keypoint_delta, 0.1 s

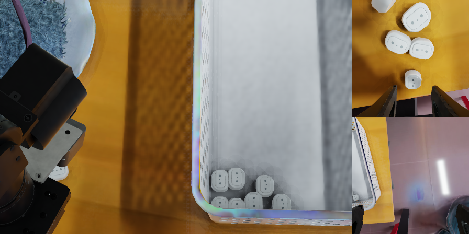R 324 470 162, 12 89 43, 96 0 -26, 90. L -155 734 158, -2 100 -3, 90 0 -44, 34. Camera 770, 0 94 34, 100 0 0

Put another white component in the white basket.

R500500500 L499507500506499500499500505
